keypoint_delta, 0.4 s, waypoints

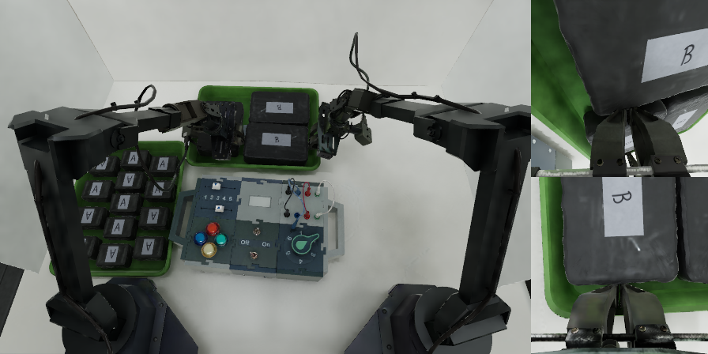R 110 714 448, -35 94 4, 12 0 99, 0. L -83 708 463, 38 90 22, 11 -29 95, 0. Camera 746, -2 90 44, 100 2 0

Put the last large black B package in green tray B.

R510451501495499458505500540 L493437499506488538496511460
